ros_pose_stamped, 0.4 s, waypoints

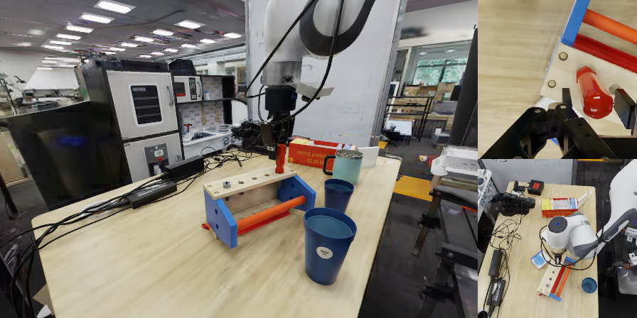R 554 153 173, 0 0 -100, -3 100 0, 47. Camera 313 604 342, 60 -72 -34, -77 -64 -1
pose: {position: {x: 0.5542, y: 0.1530, z: 0.1733}, orientation: {x: 0.013, y: -1.000, z: 0.002, w: 0.001}}
gripper: {position: 0.0473}

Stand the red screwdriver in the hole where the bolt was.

pose: {position: {x: 0.5489, y: 0.1507, z: 0.1738}, orientation: {x: 0.012, y: -1.000, z: 0.004, w: 0.000}}
gripper: {position: 0.0477}
